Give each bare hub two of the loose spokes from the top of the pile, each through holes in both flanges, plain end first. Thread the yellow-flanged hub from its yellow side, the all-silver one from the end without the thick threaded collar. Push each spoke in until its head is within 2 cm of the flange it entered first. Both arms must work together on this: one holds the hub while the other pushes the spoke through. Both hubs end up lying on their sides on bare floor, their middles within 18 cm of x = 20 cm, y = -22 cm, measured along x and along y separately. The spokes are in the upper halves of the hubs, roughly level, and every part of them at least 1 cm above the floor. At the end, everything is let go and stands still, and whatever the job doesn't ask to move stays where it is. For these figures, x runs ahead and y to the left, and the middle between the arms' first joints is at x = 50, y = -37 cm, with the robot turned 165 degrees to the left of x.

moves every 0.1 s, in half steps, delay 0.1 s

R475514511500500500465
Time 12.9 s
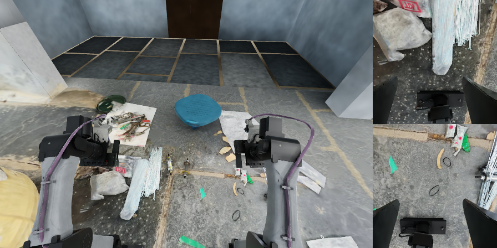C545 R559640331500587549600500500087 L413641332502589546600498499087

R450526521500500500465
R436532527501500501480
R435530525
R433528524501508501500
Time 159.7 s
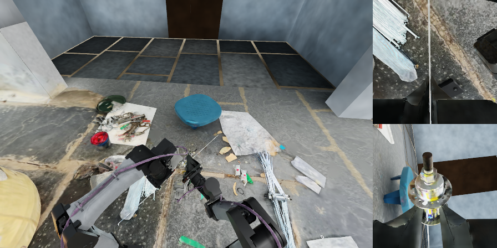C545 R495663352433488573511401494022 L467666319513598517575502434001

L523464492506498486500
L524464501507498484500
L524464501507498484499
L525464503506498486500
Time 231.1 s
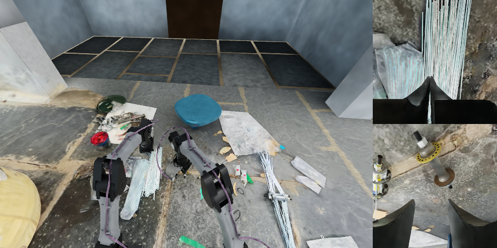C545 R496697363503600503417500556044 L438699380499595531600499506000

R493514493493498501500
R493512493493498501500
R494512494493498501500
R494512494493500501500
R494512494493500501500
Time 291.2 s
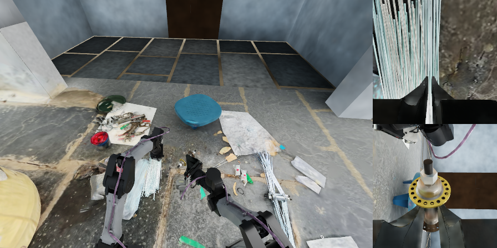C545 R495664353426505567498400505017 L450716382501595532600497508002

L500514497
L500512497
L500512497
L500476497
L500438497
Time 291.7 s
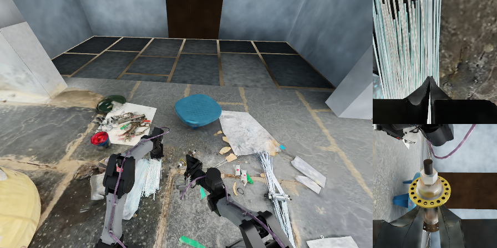C545 R495664353426505567498400505017 L450716381500595532600497508000

L501432504
L507426527511500494500
L508446528514500494500
L506462523513500496500
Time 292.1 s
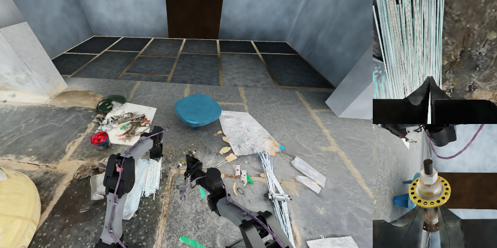C545 R495664353426505567498400505017 L450712379499597525600499508000

L504470521511500497500
L504476518510500496500
L503480514508500497500
L501480513508500497500
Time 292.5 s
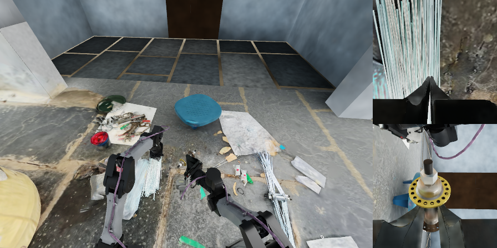C545 R495664353426505567498400505017 L450712380500596527600498508000

L500480508
L500480506
L500478506
L500478506
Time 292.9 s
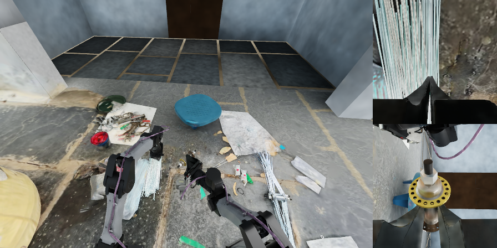C545 R495664353426505567498400505017 L450712380500596528600497508000

L500478506
L501476507
L501476507
L501476507
L501476507
L501476507
L501476507
L501478507
L501478507
L501478507
L501478507
L501476507
L501478507
L501478507
L501478507
L500478506
L500478506
L500478506
L500478506
L500478506
L500480506
L500484506
L499492504
hold
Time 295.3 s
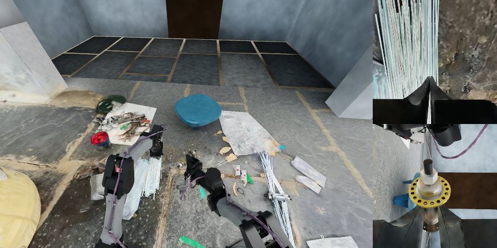C545 R495664353426505567498400505017 L451710381501595530600497508000

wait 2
L499506501499498501514
L497510500500498503507
L496514501
L493520499
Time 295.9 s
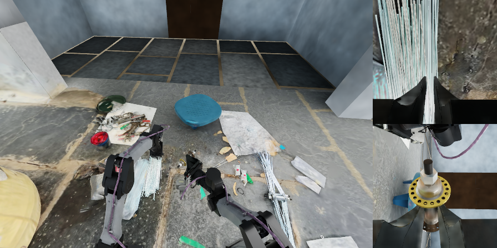C545 R495664353426505567498400505017 L451710381501595531600496508007

L492526491497498506500
L490530487496498507500
L489524489496498507500
L489518491497498506500
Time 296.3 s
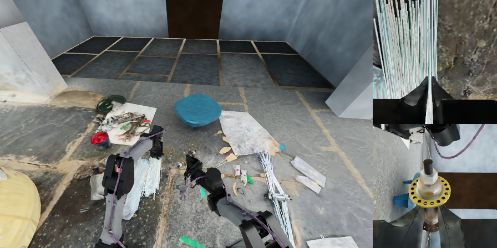C545 R495664353426505567498400505017 L451712382501595532600496508004

L490516493497498506500
L490514493497498506505
L492514491497498506500
L490514493497498506500
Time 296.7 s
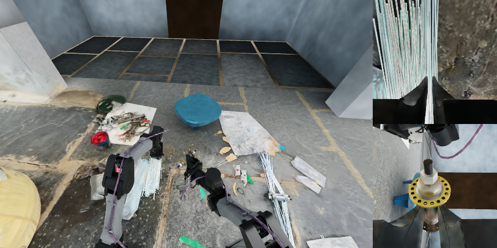C545 R495664353426505567498400505017 L451712382501595532600496508007

L490514490497498506500
L490512493497498506500
L490512493497498506500
L490510493497498506500
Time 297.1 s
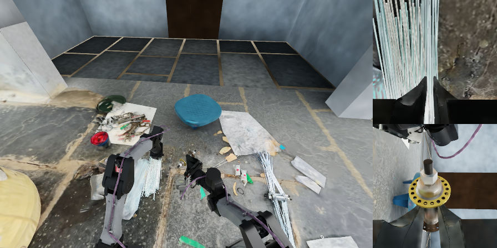C545 R495664353426505567498400505017 L451713381501595532600496508008

L490510493497498506500
L490510493497498506500
L490510493497498506500
L490510493497498506500
L492508494496498504500
L494508494
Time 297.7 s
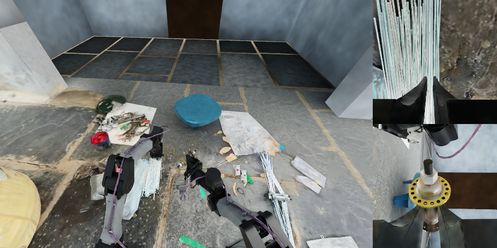C545 R495664353426505567498400505017 L450713381500595532600497508008

L496506496
L499506499
L499506499
L499506499
L499506499
L499506499
L499506499
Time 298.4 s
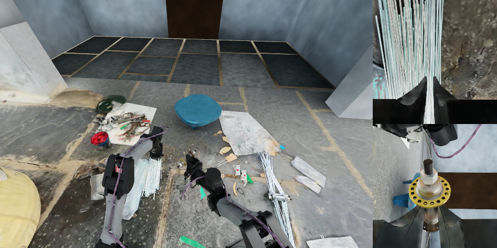C545 R495664353426505567498400505017 L450713381499595531600498508008

L500506500
L500504500
L500510500
L500518500
L500522500
L500530500
L499528496
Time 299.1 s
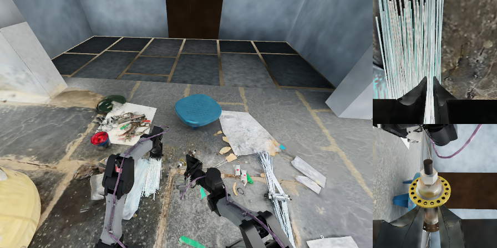C545 R495664353426505567498400505017 L450713381499595532600498509008

L499534493
L499538493
L499534493
L497530494
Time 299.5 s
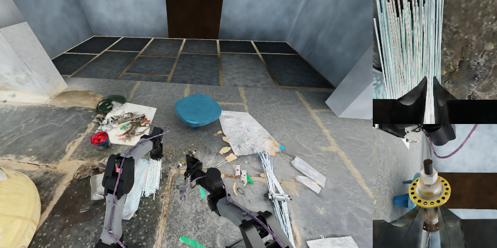C545 R495664353426505567498400505017 L450714381499595532600498509008

L499528496
L500528494
L500528494
L499528496
L499528496
L499528496
L499528496
L499528496
L500528494
L500528494
L499524493
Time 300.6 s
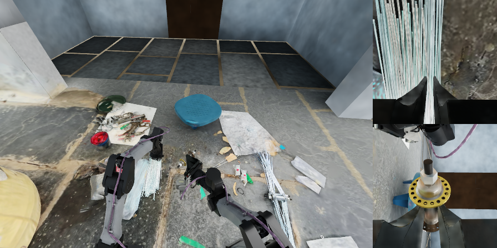C545 R495664353426505567498400505017 L450715381499595532600498509008

L499520493
L499518496
L499518496
L499518496
L499518496
L499518496
L500518494
L500518494
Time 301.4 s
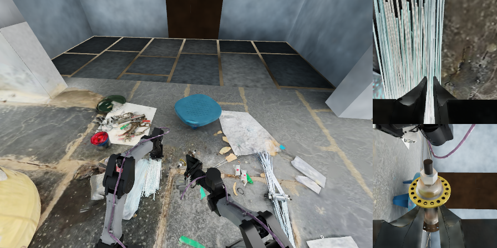C545 R495664353426505567498400505017 L450716381499595532600498509008

L499516496
L499516496
L499516496497500500492
L499516496497500500492
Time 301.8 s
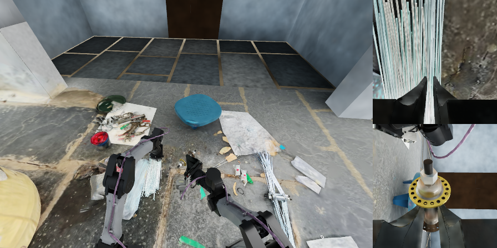C545 R495664353426505567498400505017 L450716381499595532600498509005

L499516493
L499516493
L499516493
L499516493
L499516493
L499516493
L499516493
L497516492
L499516493
L499516493
L499516493
L496516493
L497516492
L499476493
L499436493
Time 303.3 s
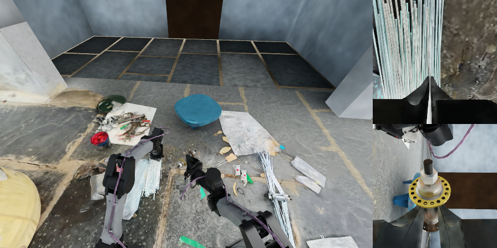C545 R495664353426505567498400505017 L450716381500595532600497509001

L500396483499506501500
L509360492508510497500
L516340479517520494500
L520354497524518493500
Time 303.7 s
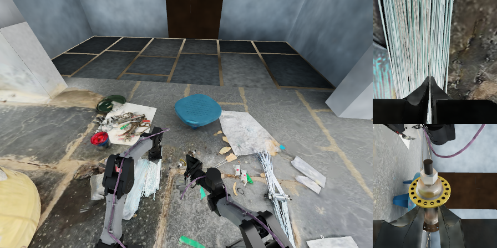C545 R495664353426505567498400505017 L448710373496598520600502508001

L526352480523526492500
L527368448514532494500
L530370425511540494500
L534370410513544493500
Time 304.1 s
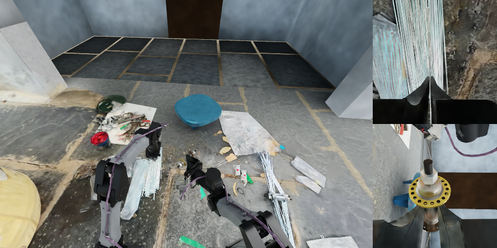C545 R495664353426505567498400505017 L449694368499597525600502498001

L536378400510548493500
L534400404507544493500
L533418411507542493500
L530430419504538493500
